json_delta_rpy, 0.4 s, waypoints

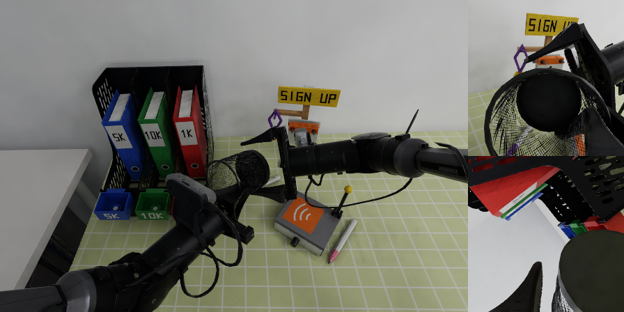R 369 6 170, 14 94 -32, -61 -17 -77, 97. L 292 27 200, 75 -65 -13, -62 -76 18, 5. Camera 23 24 591, 67 4 -74, 0 -100 -5

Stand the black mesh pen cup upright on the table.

{"right": {"position": {"x": -19.9, "y": -50.1, "z": 20.0}, "rotation": {"roll": 0.1, "pitch": 0.0, "yaw": 0.1}}, "left": {"position": {"x": -4.9, "y": -20.0, "z": -20.0}, "rotation": {"roll": 9.4, "pitch": 10.1, "yaw": -3.0}, "grip": 0.00}}
